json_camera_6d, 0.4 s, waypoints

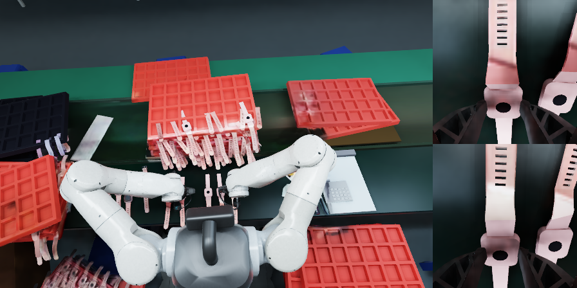R 82 220 1187, 0 29 96, -100 6 -2, 33. L -166 237 1185, 0 29 96, -100 7 -2, 33. Camera 1165, -2 -52 -86
{"right": {"position": [0.082, 0.220, 1.187], "rotation": [0.066, 0.954, -0.292, -0.998, 0.065, -0.015], "gripper": 0.033}, "left": {"position": [-0.166, 0.237, 1.185], "rotation": [0.072, 0.956, -0.285, -0.997, 0.069, -0.020], "gripper": 0.033}}

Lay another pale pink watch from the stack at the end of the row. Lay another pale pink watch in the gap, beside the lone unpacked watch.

{"right": {"position": [0.083, 0.224, 1.201], "rotation": [0.065, 0.963, -0.261, -0.998, 0.064, -0.013], "gripper": 0.046}, "left": {"position": [-0.167, 0.241, 1.196], "rotation": [0.072, 0.963, -0.260, -0.997, 0.069, -0.019], "gripper": 0.046}}
